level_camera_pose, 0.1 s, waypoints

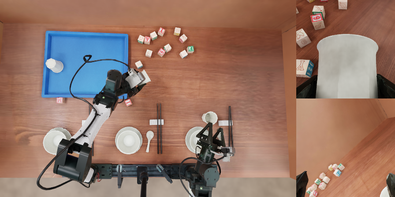R 304 739 -67, 35 -1 94, 73 63 -26, 91. L -14 840 160, 70 57 43, 54 -2 -84, 57. Camera 940, 3 100 8, 100 -3 0
R576685233535499594573563474091 L497710290570557543554498416057

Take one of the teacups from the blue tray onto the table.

L500711287565558549560501420017
